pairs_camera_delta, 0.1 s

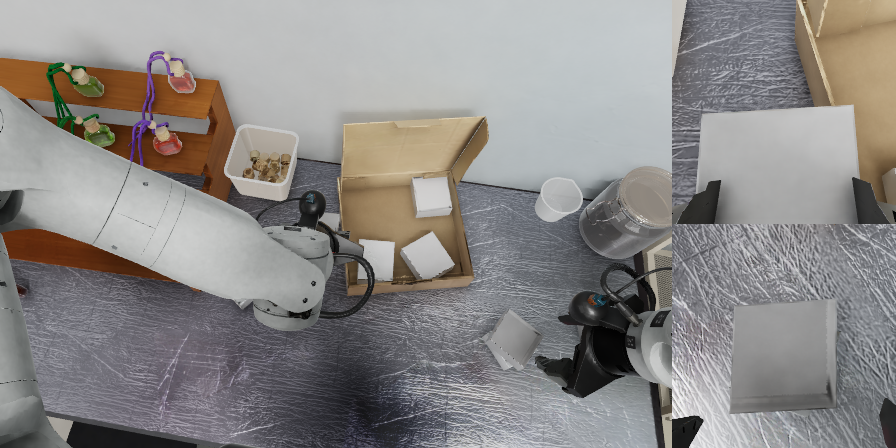R 303 162 674, -24 19 95, 67 -68 30, 75. L -28 13 776, 8 -16 98, 99 13 -6, 51. Camera 815, 0 -41 -91

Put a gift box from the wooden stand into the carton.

R: position x=+0 y=+0 z=+0 rotation rx=+0.0 ry=+0.1 rz=+0.0 grip=+1 | L: position x=+65 y=-20 z=+7 rotation rx=+0.1 ry=-2.9 rz=-6.3 grip=-5
